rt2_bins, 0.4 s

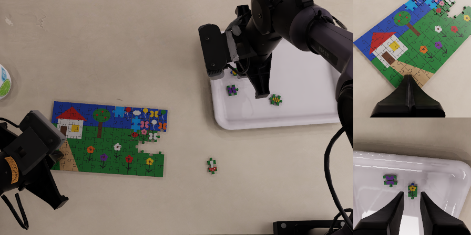R 329 -185 32, 0 0 -100, 98 20 0, 23. L 150 136 15, 33 -41 -85, -74 -67 3, 0. Camera -6 4 836, 28 -9 -96, 2 -100 9

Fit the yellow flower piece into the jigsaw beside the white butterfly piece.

0 129 128 122 128 128 128 198 128 128 128 128 128 128 255
